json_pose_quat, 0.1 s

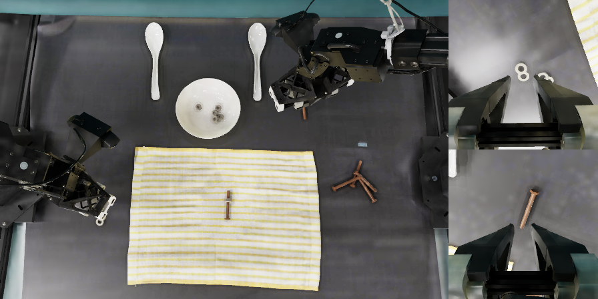R 154 -148 51, -1 -3 -100, 37 -93 2, 18. L -43 281 36, -1 0 -100, -46 -89 0, 24. Camera -162 6 797, 27 1 -96, 2 -100 -1
{"right": {"position": [0.154, -0.148, 0.051], "rotation": [0.013, 0.982, 0.189, -0.006], "gripper": 0.018}, "left": {"position": [-0.043, 0.281, 0.036], "rotation": [0.002, 0.972, -0.234, -0.003], "gripper": 0.024}}

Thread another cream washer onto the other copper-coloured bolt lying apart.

{"right": {"position": [0.163, -0.150, 0.050], "rotation": [0.005, 0.979, 0.203, 0.000]}, "left": {"gripper": 0.025}}
